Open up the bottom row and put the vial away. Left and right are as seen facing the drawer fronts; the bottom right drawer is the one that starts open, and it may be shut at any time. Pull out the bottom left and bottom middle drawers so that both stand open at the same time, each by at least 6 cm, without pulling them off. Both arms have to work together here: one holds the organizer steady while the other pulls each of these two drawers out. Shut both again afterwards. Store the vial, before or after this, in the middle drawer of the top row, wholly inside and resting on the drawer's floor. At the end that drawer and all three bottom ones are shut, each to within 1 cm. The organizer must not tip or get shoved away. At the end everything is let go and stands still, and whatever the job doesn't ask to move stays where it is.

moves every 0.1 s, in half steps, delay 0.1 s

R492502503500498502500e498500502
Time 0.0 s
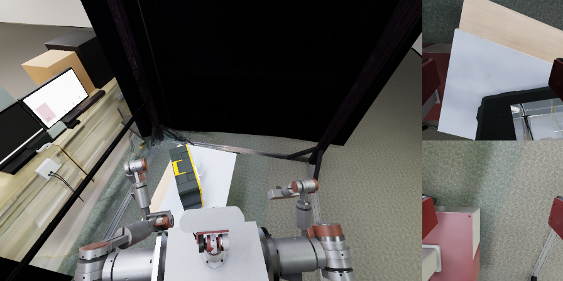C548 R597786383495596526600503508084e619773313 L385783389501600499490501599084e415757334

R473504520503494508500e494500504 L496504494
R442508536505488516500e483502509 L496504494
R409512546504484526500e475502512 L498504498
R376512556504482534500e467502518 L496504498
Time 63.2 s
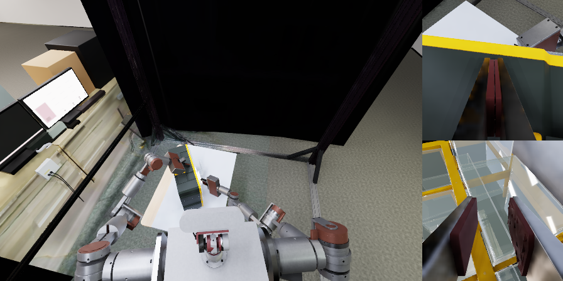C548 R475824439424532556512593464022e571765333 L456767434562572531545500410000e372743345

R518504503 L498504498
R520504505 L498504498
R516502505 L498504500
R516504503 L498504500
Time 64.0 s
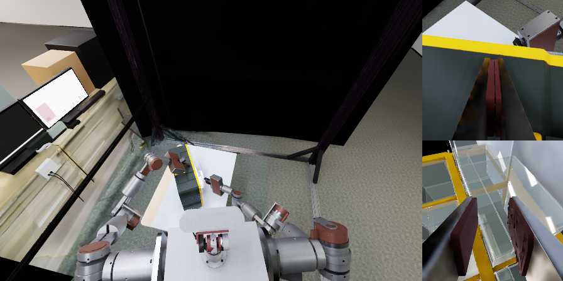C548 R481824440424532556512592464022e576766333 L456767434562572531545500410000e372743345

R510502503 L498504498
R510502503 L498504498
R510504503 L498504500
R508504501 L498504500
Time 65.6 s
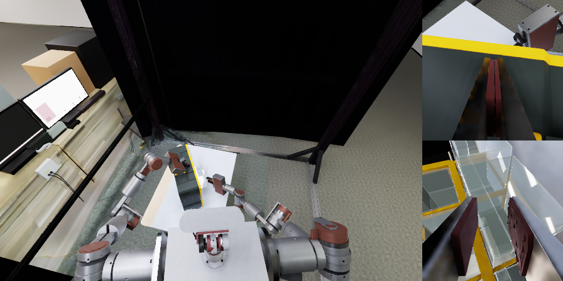C548 R485824442424532556512592464022e579766334 L456767434562572531545500410000e372743345

R506504500 L498502500
L498504498
L498504498
L498504500
L498504500
hold
L498504498
L498504498
L498504498
L498504498
L498504500
L498504500
L498504498
L498504498
R502502500502500500539
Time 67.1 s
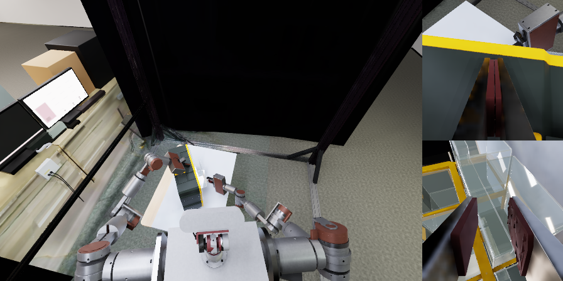C548 R486824442424532556512592464022e579767334 L456767434562572531545500410000e372743345

R502502500500500500539 L498504498
R498500500500500502520 L498504498
L498504500
L498504500
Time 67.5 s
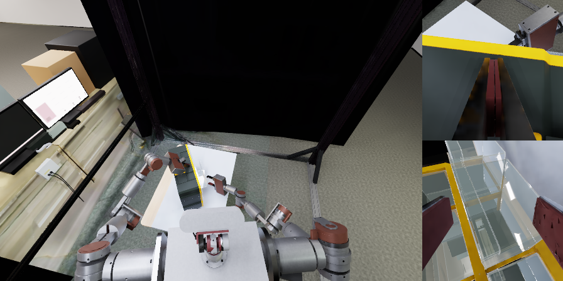C548 R487826442424532556513592464060e580767334 L456767434562572531545500410000e372743345

L498504498
R508496495 L498504498
R515494491 L498504500
R512498493
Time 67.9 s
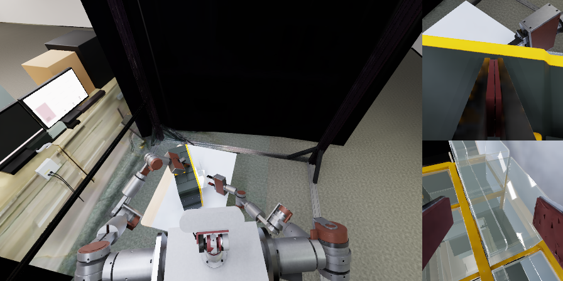C548 R488825441424532556512593464060e581768333 L456767434562572531545500410000e372743345

R512500493 L498502498
R512496493 L498504498
R512498493 L498504500
R512498493 L498504500
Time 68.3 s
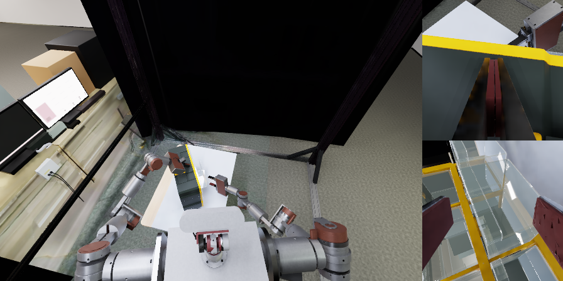C548 R490824439424532556512593464060e586769331 L456767434562572531545500410000e372743345

R510496495 L498504498
R510498495 L498504498
R510498495 L498504500
R508498495 L498504500
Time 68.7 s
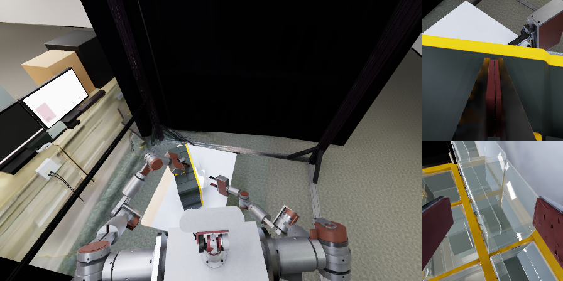C548 R492823438424532556512593464060e590770330 L456767434562572531545500410000e372743345

R508498497
R508500497 L498504498
R506498498 L498502498
R506498498
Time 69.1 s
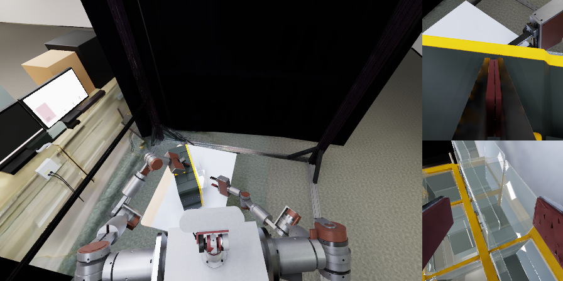C548 R493823437424532556512593464060e592771329 L456767434562572531545500410000e372743345

R506500498 L498504498
R504500498 L498504500
R504498498 L498504500
R504500498 L498504498
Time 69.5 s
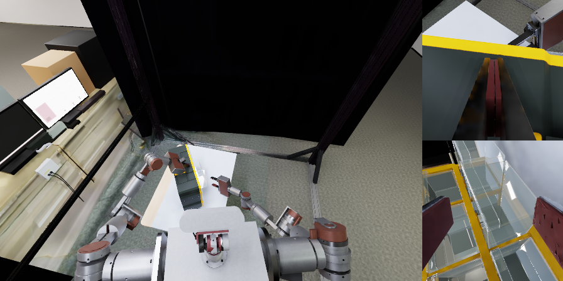C548 R494823437424532556512593464060e594771329 L456767434562572531545500410000e372743345

R504500498 L498504498
R504498498 L498504500
R504500498 L498504500
R504500498 L498504498
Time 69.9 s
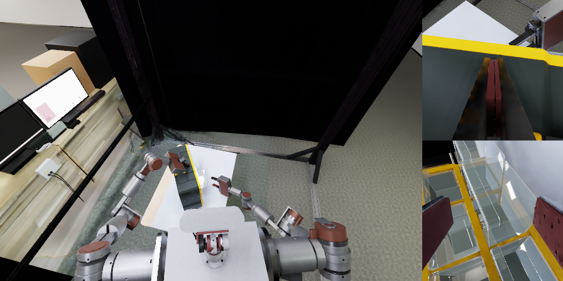C548 R495822436424532556512593464060e595771329 L456767434562572531545500410000e372743345

R506500498
R506500498 L498504498
R504500498
R504498498 L498504500
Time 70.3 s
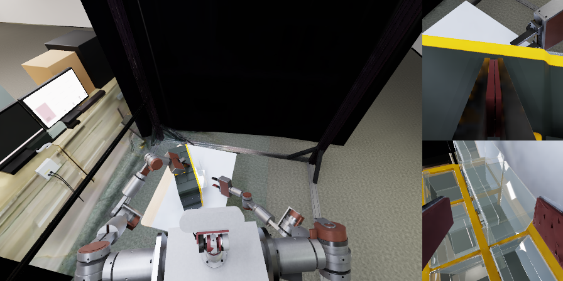C548 R496822436424532556512593464060e596772328 L456767434562572531545500410000e372743345

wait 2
L498504498
L498504498
hold
L498504500
hold
L498504498
L498504498
L498504500
hold
L498504498
L498504498
R496502496e498502498 L498504500
R489502487502498500500e491504489 L498504500
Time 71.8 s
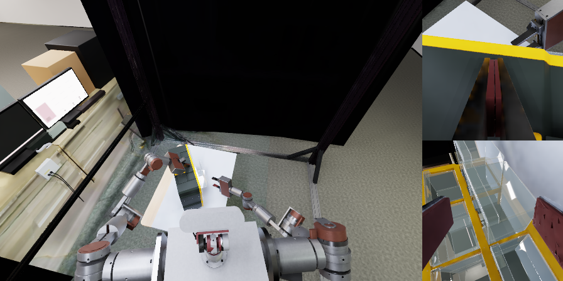C548 R496822435424532556513593464060e596772327 L456767434562572531545500410000e372743345

R480504475506496502500e481510477 L498504498
R472504462510494505500e472512464 L498504498
R467504454510496507500e465514456
R467504450511498509500e461514449
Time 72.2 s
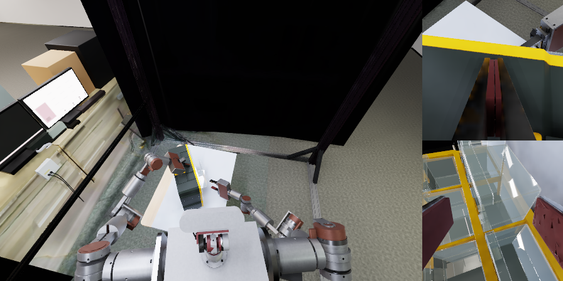C548 R491823428421526556512595472060e591774321 L456767434562572531545500410000e372743345

R471502448513498509500e457512445
R475502450513502509500e457510445 L498504500
R481504455514504507500e459508447
R488504461514506505500e463504454 L498504498
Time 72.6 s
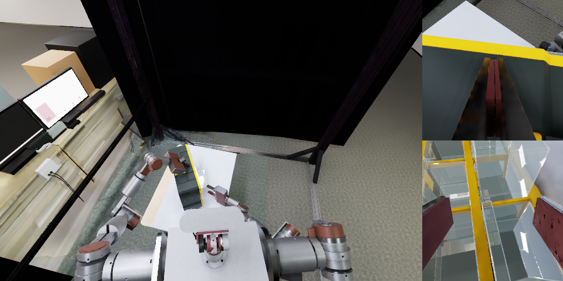C548 R486823418420515558507598483060e583776310 L456767434562572531545500410000e372743345

R494504470512506505500e471502460 L498504498
R496504476506506504500e476500470 L498504500
R499502486504504502500e487500481
R498500494e495500492 L498504498
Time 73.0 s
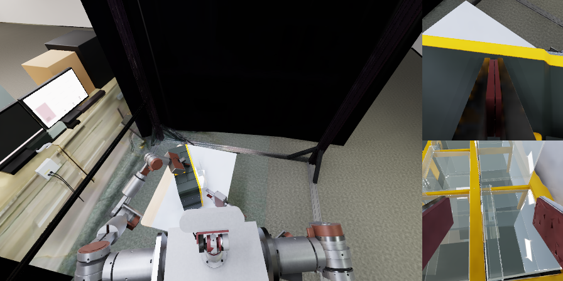C548 R485824413422509562504599490060e578777303 L456767434562572531545500410000e372743345

L498504498
L498504500
L498504498
L498504498
hold
L498504500
hold
L498504498
L498504498
L498504500
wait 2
L498504498
R494500504500500500495 L498502498
R486502507500500500495 L498504498
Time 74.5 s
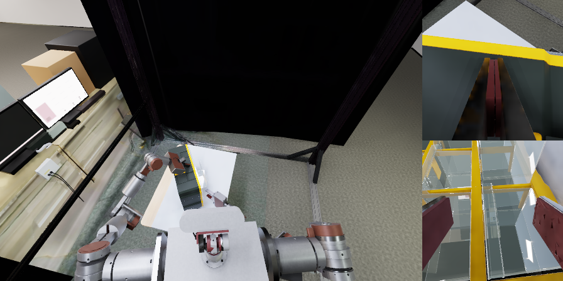C548 R484824412422510562504599490057e577776303 L456767434562572531545500410000e372743345

R482500507500500500489 L498504498
R481500509500500500489 L498504500
R481502509500502500489e465488508
R481500509500502500493e465488508
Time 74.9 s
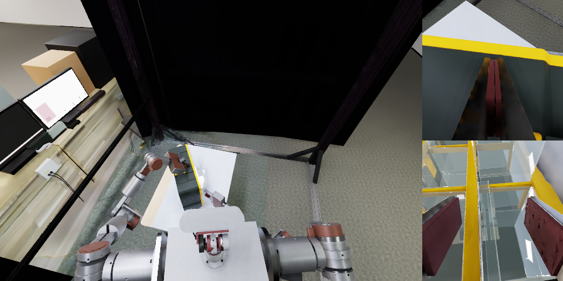C548 R481824415423509563504599490042e573775305 L456767434562572531545500410000e372743345

R484498503 L498504498
R484498497 L498504498
R486500497
R486500497
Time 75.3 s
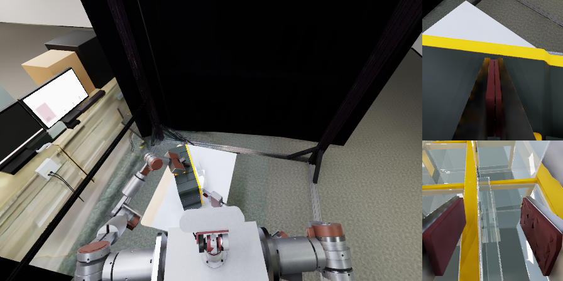C548 R477825414423510563504599490040e569774306 L456767434562572531545500410000e372743345

R486498495
R488498495
R492500497
hold
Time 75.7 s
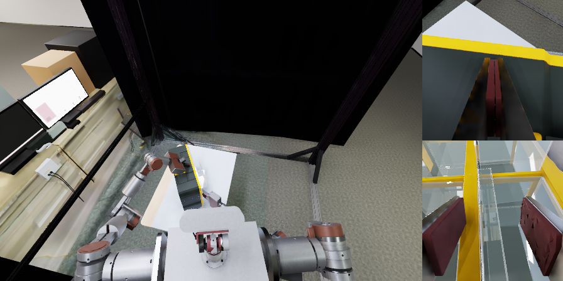C548 R475824413423509563504599490040e567773306 L456767434562572531545500410000e372743345

R500500500500500500495 L498504500
R500500500500500500495
R500500500500500500489 L498504498
R500500500500500500489
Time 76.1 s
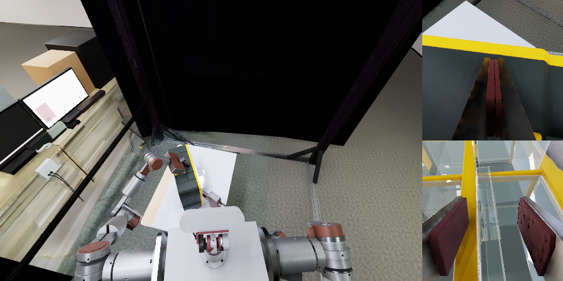C548 R475824413423510563504599490030e567773306 L456767434562572531545500410000e372743345

R500500500500500500489
R500500500500500500489
R500500500500500500489
R500500500500500500490
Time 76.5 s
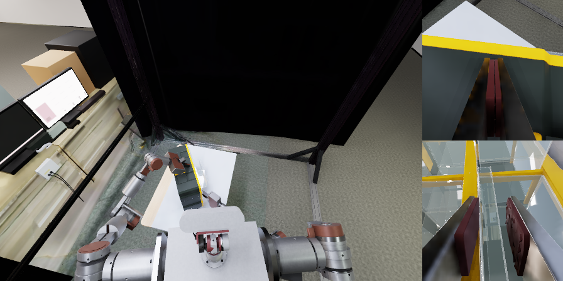C548 R475824414423509563503599490016e567773306 L456767434562572531545500410000e372743345

R502500500500500500492 L498504500
R502502500500500500492 L498504498
R500502500500500500495 L498504498
R500500500500500500495 L498504500
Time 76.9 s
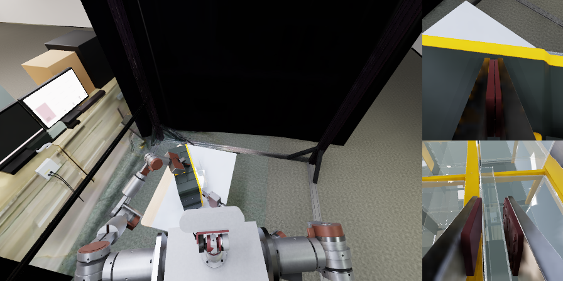C548 R475824414423508563503599490015e567773306 L456767434562572531545500410000e372743345

R504502500500500500505
R506502502 L498504498
R506500502 L498504498
R508500503 L498504498
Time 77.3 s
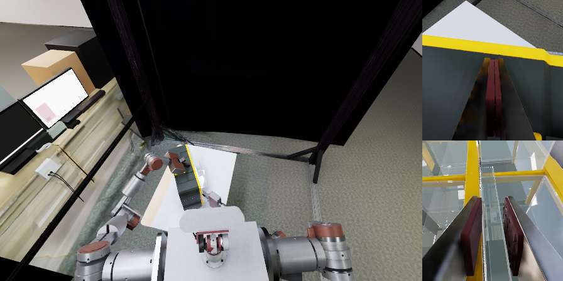C548 R475824414423508563503599490015e567773306 L456767435562572531545500410000e372743345

R508500503 L498504498
R508500503 L498504500
R510500503 L498504498
R514500503 L498504498
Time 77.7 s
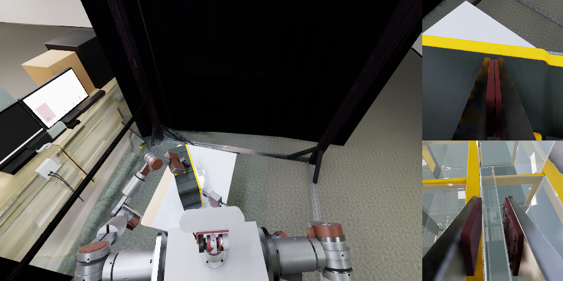C548 R477824414422509563503600491015e569774306 L456767435562572531545500410000e372743345

R520502505 L498504500
R524502508 L498504498
R525500510 L498504498
R525500510
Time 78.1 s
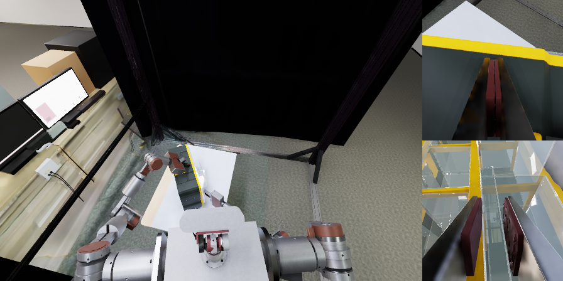C548 R481824416422508563503600491015e571774306 L456767435562572531545500410000e372743345

R516500505 L498504498
R516500505 L498504498
R518500505
R518500505 L498504498
